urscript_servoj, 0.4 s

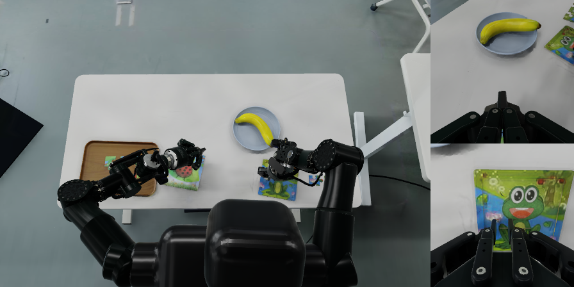R joints 93 -8 -56 80 6 11 -22, 316 -185 35, 0 0 -100, -14 -99 0, 21. L joints -49 37 -12 -93 -69 18 0, 390 89 128, 43 -60 -67, -82 -58 0, 0. Camera 20 29 1296, 32 1 -95, 3 -100 0
servoj([1.6243, -0.1388, -0.9688, 1.4022, 0.1063, 0.2002, -0.3833]) # right
rq_move(196) # right
servoj([-0.8577, 0.6437, -0.2077, -1.6258, -1.1968, 0.3088, -0.0064]) # left
rq_move(255) # left

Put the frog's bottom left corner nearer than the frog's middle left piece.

servoj([1.5878, -0.1021, -0.9566, 1.3602, 0.1257, 0.1864, -0.3915]) # right
